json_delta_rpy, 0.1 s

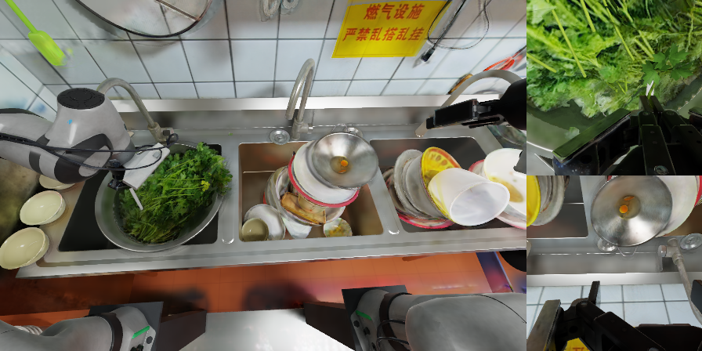R 353 -404 634, 51 2 -86, -1 100 1, 88. L 411 369 329, 1 19 -98, -91 42 7, 5. Camera 74 -3 937, 50 -6 -87, -6 -100 3

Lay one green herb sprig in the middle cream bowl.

{"left": {"position": {"x": -1.6, "y": 2.1, "z": -0.4}}}
